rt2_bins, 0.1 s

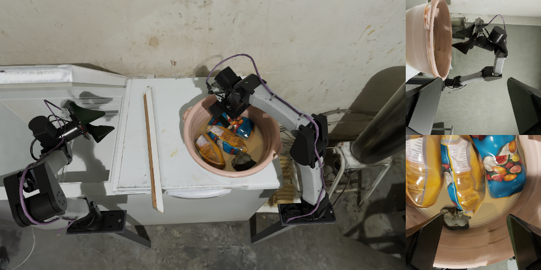R 357 -127 510, 29 16 -94, 69 -72 9, 86. L 305 337 598, 58 -81 -1, 5 1 100, 87. Camera -172 21 1338, 48 -3 -88, -4 -100 1

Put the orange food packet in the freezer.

0 121 133 120 131 133 123 0 128 123 126 128 128 123 0
